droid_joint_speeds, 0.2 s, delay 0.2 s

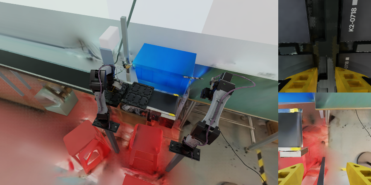R joints -13 77 97 -84 -6 -12, 272 -353 307, 45 1 -89, 1 -100 -1, 57. L joints 15 106 75 -61 -1 105, 311 395 61, -5 0 -100, -100 0 5, 24. Camera -375 -95 1023, 59 20 -78, 32 -95 0

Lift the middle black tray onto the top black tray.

[0.00, 0.00, 0.00, 0.00, 0.00, 0.00, 0.38, 0.01, 0.00, -0.05, 0.07, 0.00, 0.02, 1.00]
